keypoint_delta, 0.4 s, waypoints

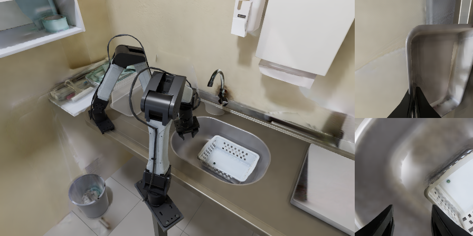R 53 699 698, 10 99 9, 97 -12 21, 42. L 48 649 1035, 60 14 79, -11 99 -9, 5. Camera 733, 0 64 76, 100 -1 0

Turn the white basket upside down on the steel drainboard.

R520520470547497451522490485 L504514499506487498504496497
